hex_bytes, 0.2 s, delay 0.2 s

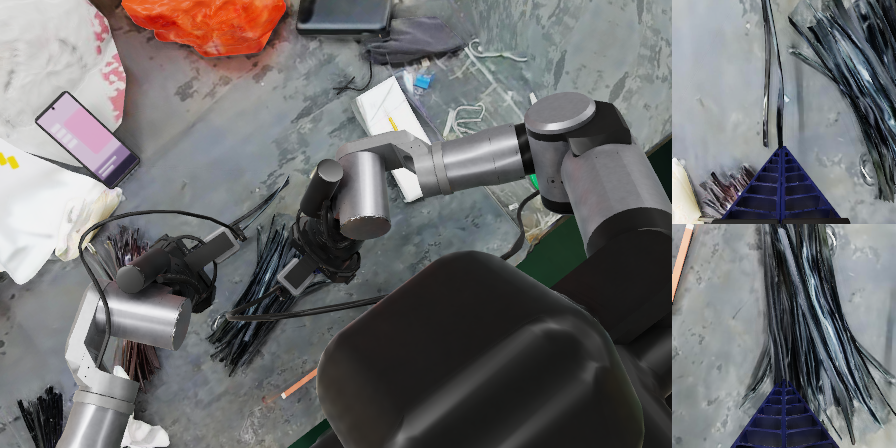R -46 1158 121, -31 88 -36, -75 0 66, 0. L -219 1122 134, 14 92 36, 58 22 -79, 3. Camera 1173, 0 99 17, 100 0 0

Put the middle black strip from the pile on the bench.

86C82578680D7F97D1DAD82C73586D81D805890FFF
